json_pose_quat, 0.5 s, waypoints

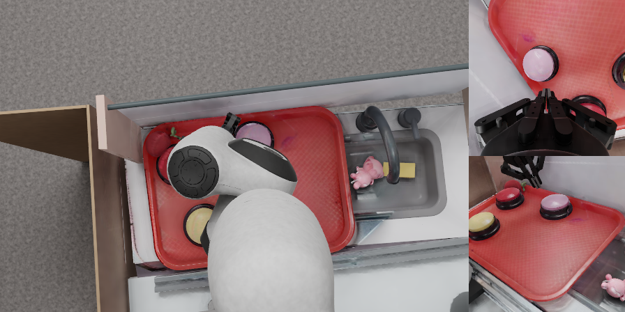R 324 48 143, 23 -10 -97, -83 50 -25, 2. Camera 208 23 1112, 9 1 -100, -4 -100 -1
{"arm": {"position": [0.324, 0.048, 0.143], "rotation": [0.078, -0.489, 0.863, -0.103], "gripper": 0.002}}

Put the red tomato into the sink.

{"arm": {"position": [0.310, 0.157, 0.146], "rotation": [0.192, -0.457, 0.863, 0.093], "gripper": 0.060}}
